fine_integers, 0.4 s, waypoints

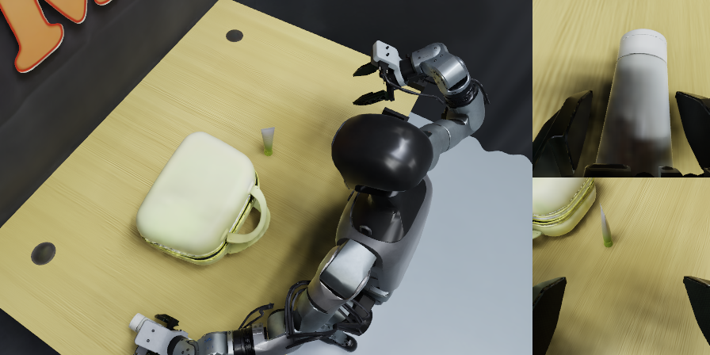R 170 -268 265, 72 37 -59, 42 -90 -5, 82. L 303 422 21, 81 10 -58, 15 -99 3, 62. Camera 31 354 967, 25 -39 -89, -84 -54 0
17042,-26761,26464,-25488,-5327,-12729,8180,30254,42234,2123,-27548,-2246,-14140,6189

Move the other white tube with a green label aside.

17043,-26768,26462,-25494,-5326,-12729,8180,29193,42072,3384,-27644,-2307,-14024,7610
